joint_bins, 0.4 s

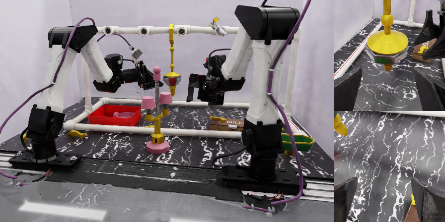R joints 23 91 35 36 -1 12, 391 -127 111, 86 39 -34, 34 -92 -19, 92. L joints -14 118 58 71 57 -10, 437 49 176, 33 -94 11, -94 -33 0, 89. Camera -589 -155 383, 94 15 -31, 16 -99 0

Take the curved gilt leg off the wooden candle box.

151 116 153 23 191 184 255 128 128 128 128 128 128 246
